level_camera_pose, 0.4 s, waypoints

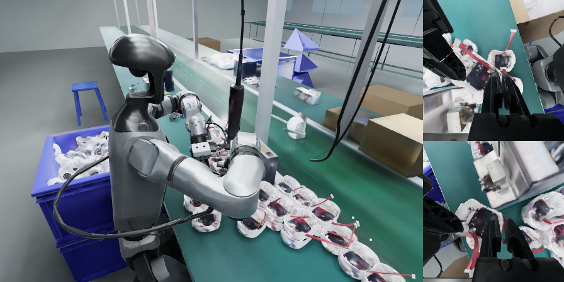R 58 464 576, -10 84 53, 99 15 -5, 9. L -18 458 566, 17 81 -56, -98 10 -16, 4. Camera 583, 0 50 87, 100 0 0
R515616394490584553599515495009 L495615391517581444402510484004

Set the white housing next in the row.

R514616393490585552599515495000 L495616393517583446402509484032
